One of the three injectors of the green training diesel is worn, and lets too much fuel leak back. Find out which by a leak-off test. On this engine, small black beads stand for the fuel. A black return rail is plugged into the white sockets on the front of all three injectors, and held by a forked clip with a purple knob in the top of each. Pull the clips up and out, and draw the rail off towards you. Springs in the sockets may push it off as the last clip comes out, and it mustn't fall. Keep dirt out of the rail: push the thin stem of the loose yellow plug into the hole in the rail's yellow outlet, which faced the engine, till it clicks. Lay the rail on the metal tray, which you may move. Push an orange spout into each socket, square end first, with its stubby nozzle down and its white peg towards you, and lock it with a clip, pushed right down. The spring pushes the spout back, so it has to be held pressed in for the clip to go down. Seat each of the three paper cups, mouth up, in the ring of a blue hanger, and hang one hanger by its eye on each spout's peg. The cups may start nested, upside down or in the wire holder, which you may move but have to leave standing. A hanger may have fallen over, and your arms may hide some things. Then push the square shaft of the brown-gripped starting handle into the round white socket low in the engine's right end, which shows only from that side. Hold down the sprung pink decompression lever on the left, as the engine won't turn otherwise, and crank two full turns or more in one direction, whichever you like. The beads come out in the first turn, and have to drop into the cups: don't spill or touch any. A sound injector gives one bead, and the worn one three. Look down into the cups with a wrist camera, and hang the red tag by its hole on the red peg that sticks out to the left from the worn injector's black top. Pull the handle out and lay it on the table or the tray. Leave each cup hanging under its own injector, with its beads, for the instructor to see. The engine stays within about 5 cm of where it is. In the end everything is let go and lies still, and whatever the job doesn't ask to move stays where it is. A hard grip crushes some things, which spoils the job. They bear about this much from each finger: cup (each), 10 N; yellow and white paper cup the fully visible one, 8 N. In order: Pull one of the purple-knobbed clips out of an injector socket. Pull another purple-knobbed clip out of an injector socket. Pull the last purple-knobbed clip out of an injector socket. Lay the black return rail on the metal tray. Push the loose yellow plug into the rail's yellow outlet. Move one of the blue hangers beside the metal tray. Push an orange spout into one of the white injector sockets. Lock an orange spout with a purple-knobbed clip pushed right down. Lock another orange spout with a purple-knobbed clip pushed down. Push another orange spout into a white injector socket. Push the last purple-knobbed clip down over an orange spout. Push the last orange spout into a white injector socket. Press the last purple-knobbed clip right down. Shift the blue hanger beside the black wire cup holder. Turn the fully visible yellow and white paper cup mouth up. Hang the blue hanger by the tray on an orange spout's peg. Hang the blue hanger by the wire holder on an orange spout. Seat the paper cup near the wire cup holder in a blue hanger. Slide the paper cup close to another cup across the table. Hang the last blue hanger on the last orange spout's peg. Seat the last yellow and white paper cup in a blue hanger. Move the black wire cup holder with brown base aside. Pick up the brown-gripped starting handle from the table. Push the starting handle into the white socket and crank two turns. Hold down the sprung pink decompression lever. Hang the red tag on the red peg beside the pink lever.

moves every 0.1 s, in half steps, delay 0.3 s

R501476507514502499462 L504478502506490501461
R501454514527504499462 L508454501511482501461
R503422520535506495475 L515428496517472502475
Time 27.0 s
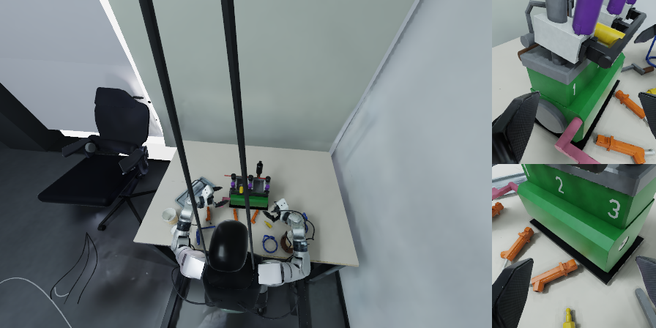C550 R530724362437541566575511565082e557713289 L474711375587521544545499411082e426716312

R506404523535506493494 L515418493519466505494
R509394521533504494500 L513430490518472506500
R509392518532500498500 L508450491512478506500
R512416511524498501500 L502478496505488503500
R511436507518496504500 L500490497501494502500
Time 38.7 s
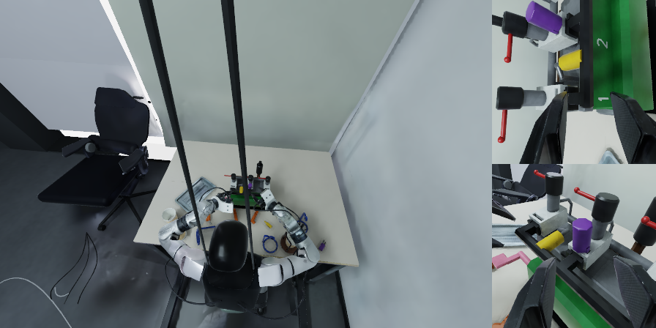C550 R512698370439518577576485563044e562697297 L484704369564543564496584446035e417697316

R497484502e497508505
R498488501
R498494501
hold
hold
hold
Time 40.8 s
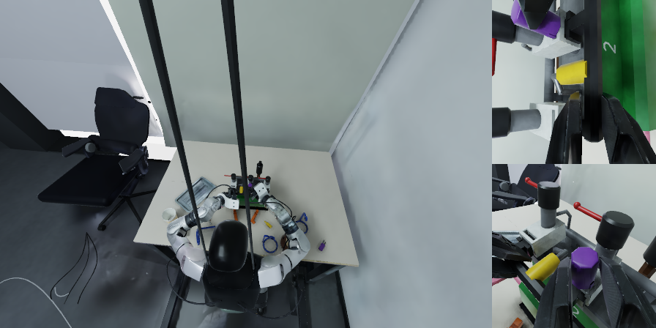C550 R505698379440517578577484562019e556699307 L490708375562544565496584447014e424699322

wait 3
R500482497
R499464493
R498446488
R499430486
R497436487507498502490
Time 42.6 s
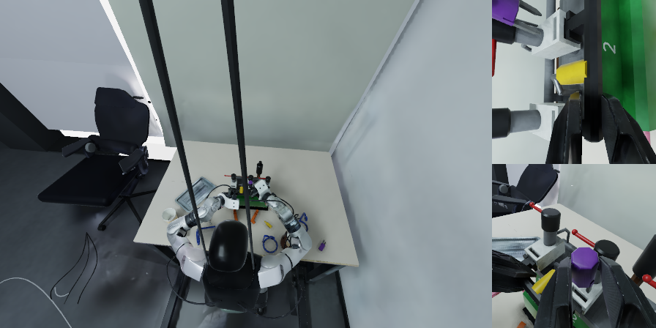C550 R505689377441517579577484562019e557694307 L490708375562544565496585447014e424699321

R553494483510486471490 L496506472
R591494476520486454490 L496508462
R606500470523484449490 L496508460
R616504467526486446490 L496510460
R617504464529486449490 L497506461
R615504462529490449490 L497498477
R615502462529492449490 L498494491
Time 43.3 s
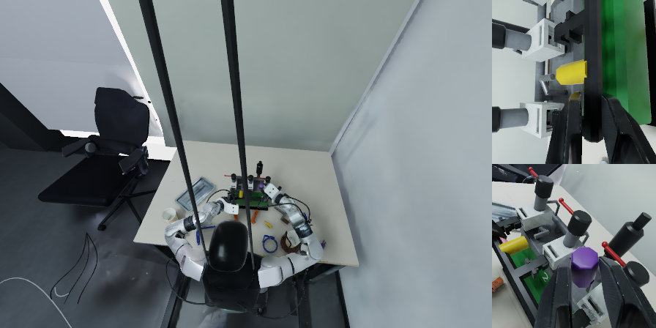C550 R521689371439527575563459566019e564688297 L490710369562545564495584446014e422700319

R616502459529494449490 L497494500
R619504457527498448490 L498494501
R622506454525500445490e501508463 L498494501
R621504453521500443490e502520473 L498494504
R624508450516502439490 L498496501
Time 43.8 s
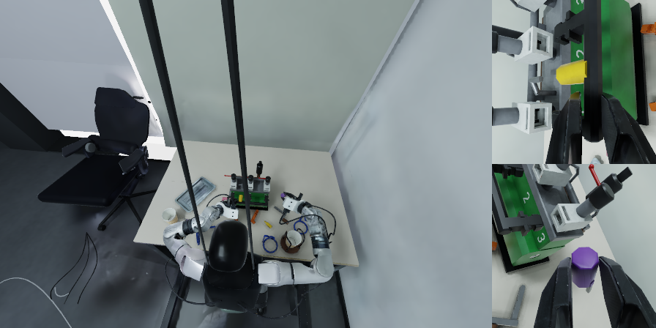C550 R547695362447538576538431561019e567682282 L489711365562545564495584446014e420701318

R628528442503506436490
R624536438493506434490
R619544434485506433490
R606550437475504433490
R592550440469502435490
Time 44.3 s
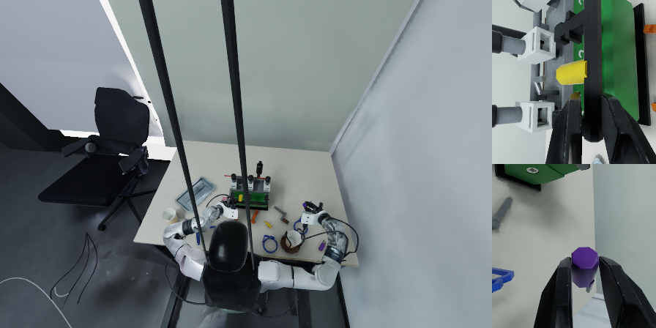C550 R576699350470550581500415553019e567684278 L489711365562544565496584447014e420701318

R578560444462498439490
R569570443456498441490
R557584450448494441490
R550590457443490441490
R539602475445484447490
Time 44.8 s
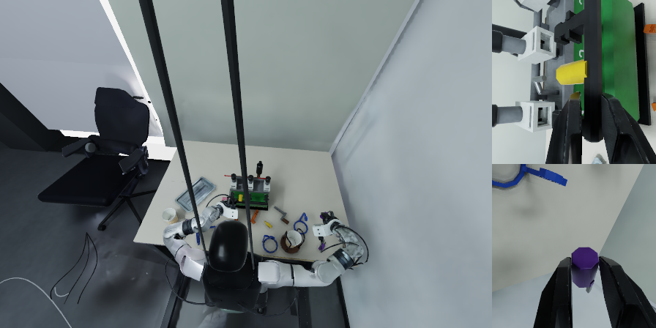C550 R593706341496570572466432564020e567681280 L489711365562544565496584447014e420701318

R533624477442484452490
R522642483443484463490
R518644488446484471490
R517620486457488481490
R521596475465494485490
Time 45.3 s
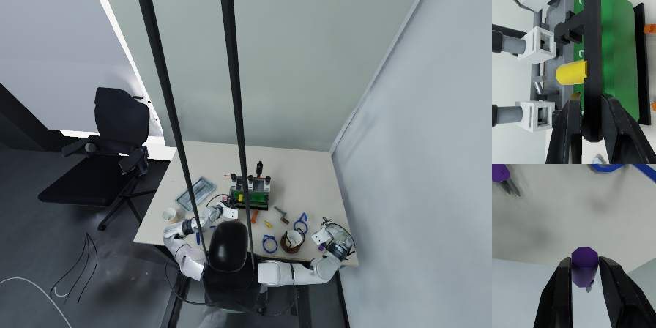C550 R600729337521588542437479575019e567685284 L489711365562544565496584447014e420701318

R520570471477500490490
R514560476485502494490
R512552480491502495490
R510550484493500495490
R510534484495500497490
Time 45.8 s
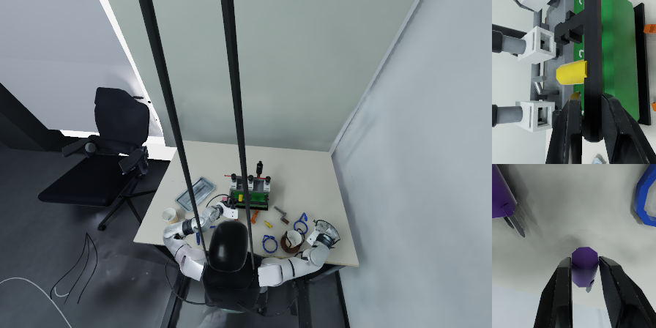C550 R600747338525593528431497573019e564693293 L489711365562544565496584447014e420701318

R511520481493502498490
R509510483495502497518
R508510484493502498518
R504508486493500498515
R504506486493500498500
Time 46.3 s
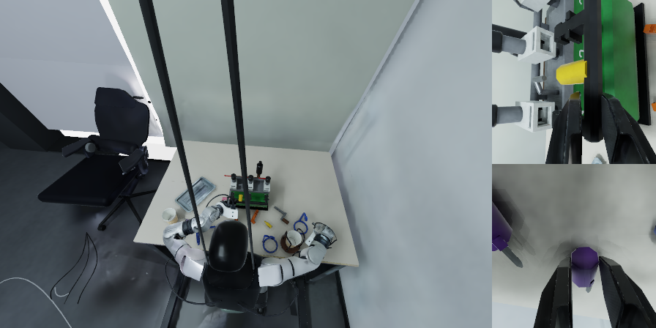C550 R601752338526593528431497573020e564695295 L489711365562544565496584447014e420701318

R503508485
R503504490
R502502496
R502502496
R502502496
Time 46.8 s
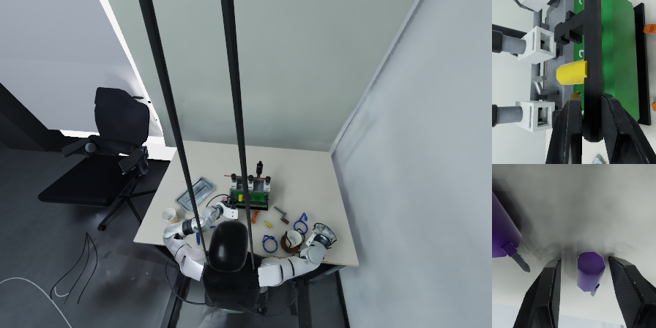C550 R601753337526593526431499573036e564695295 L489711365562544565496584447014e420701318

R502502496
hold
hold
hold
R498480494
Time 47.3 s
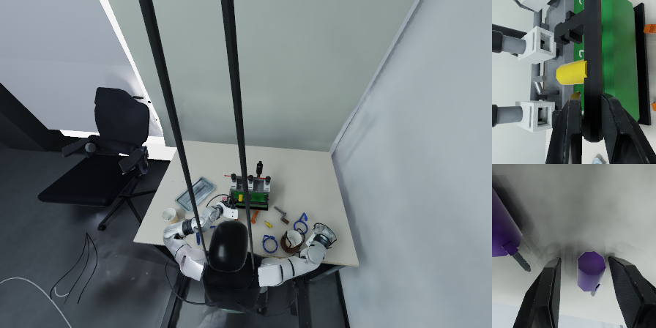C550 R601753337526593526431499573036e564695294 L489711365562544565496584447014e420701318

R493460491
R473430486507494512500
R463406491519490521500
R453396496528498532500
R439398513535506541500
R441410529538518541500
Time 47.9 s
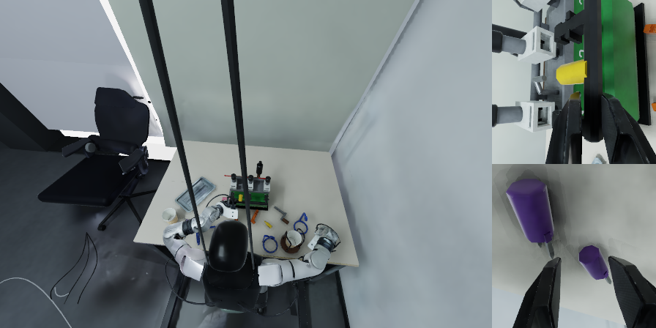C550 R602747330526594522432502573036e566692289 L489711365562544565496584447014e420701318

R446420538538524539500
R444428549540534537500
R447426555540542537500
R441424564541548539500
R441424567541552539500
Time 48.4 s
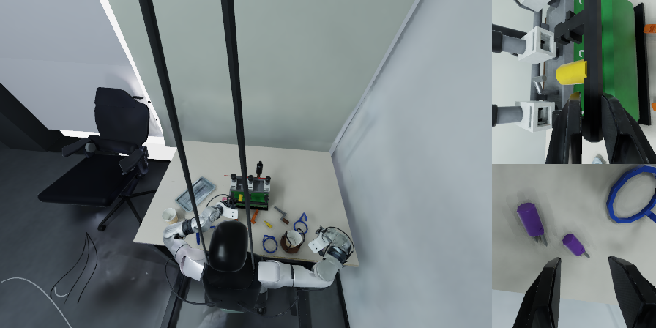C550 R593732327507594534445476580036e567683278 L489711365562544565496584447014e420701318

R441436554535552538500
R444442545530550538500
R441450539525548539500
R441458532521548539500
R437468524517548540500
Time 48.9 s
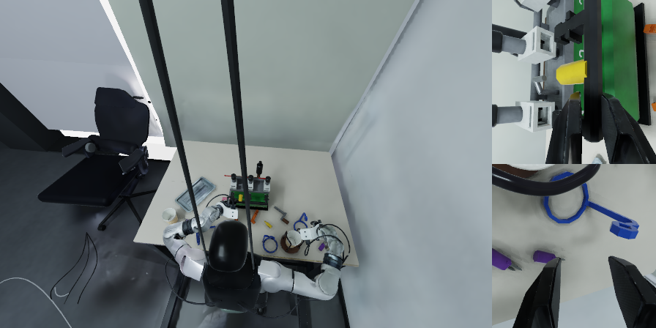C550 R581722336500585552490448585036e566685270 L489711365562544565496584447014e420701318

R437474517512546541500
R432480513508544542500
R428486509505542542500
R419500501496540544500
R413514493488536546500
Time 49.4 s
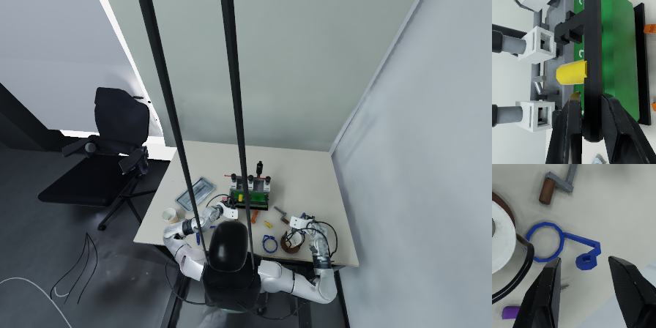C550 R569717341497580560529443577036e566687268 L489711365562544565496584447014e420701318

R413538487475530543500
R415558483465526540500
R426580484456518532500
R436592487451514526500
R452612494447510517500
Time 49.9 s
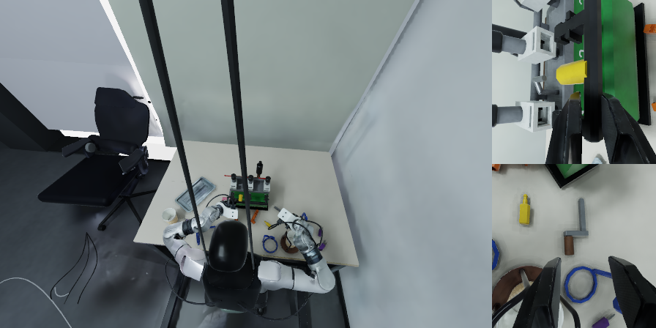C550 R549718343485580558565464567036e567688279 L489711365562544565496584447014e420701318

R461618503447506511500
R479600506457504504500
R495578509469504499500
R502540506486504498500
R501514507
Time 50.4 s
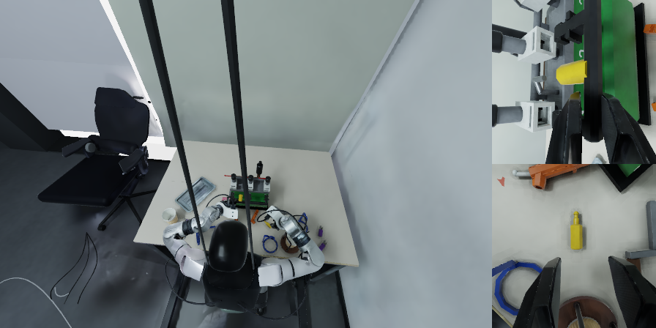C550 R536736343475591532571495571036e564693294 L489711365562544565496584447014e420701318

R499496508
R497494510
R495492509
R495492509
R496492508
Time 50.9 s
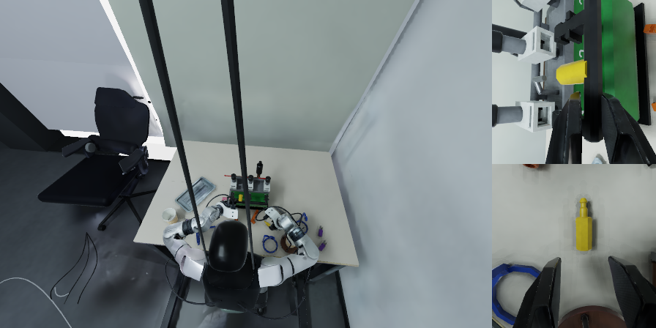C550 R537745343476595522572502569036e562696298 L489711365562544565496584447014e420701318

R497494505e501490502
R498496504
hold
hold
hold
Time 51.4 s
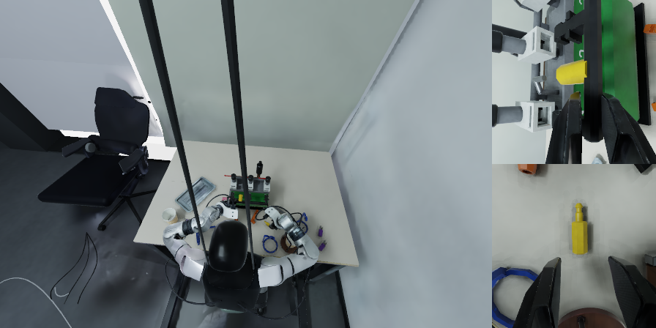C550 R536744345476594524572501569036e562695299 L489711365562544565496584447014e420701318

hold
hold
hold
hold
hold
R495518507500496500500
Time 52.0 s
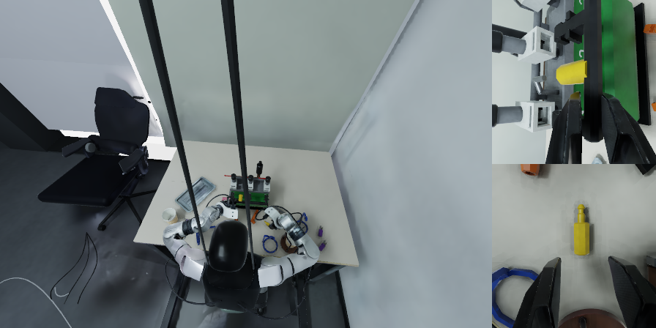C550 R536744344476594524572501569036e562695299 L489711365562544565496584447014e420701318

R493540513500494500500
R490552516
R491554515
R496536508
R500518503
R501504502
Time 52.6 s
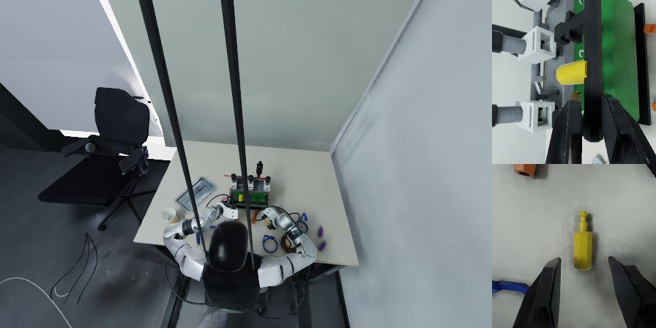C550 R534750346474594523570502571036e561697300 L489711365562544565496584447014e420701318

hold
R499502498500498500464
R497502500500498500464
R497502500500498500478
R499502498499500498485
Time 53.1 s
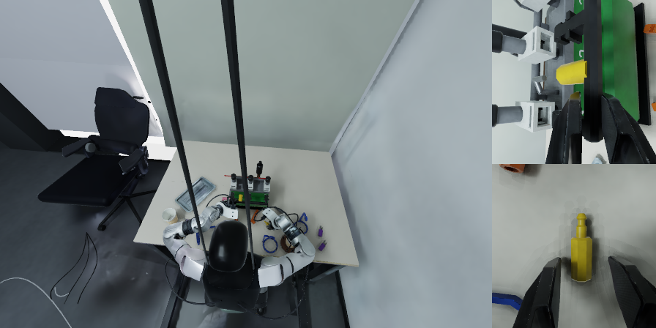C550 R535753347475594523571501571030e560699301 L489711365562544565496584447014e420701318

R499502498500500500485
R499502498500500500485
R499484498
R499466498
R499450498
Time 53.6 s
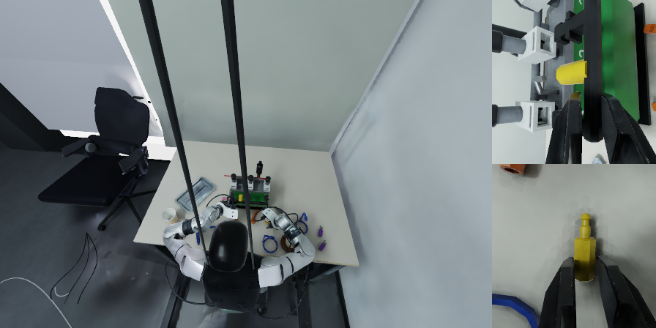C550 R534753347475594523570501571016e560699301 L489711365562544565496584447014e420701318

R500444503
R500462500
R500480500
R498492501
R500492503
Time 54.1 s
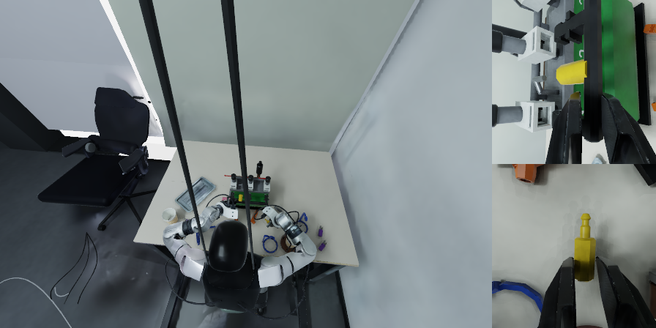C550 R534746347476594523570500571016e560696301 L489711365562544565496584447014e420701318

R501492504
R501492504
R501494504
R501496502
hold
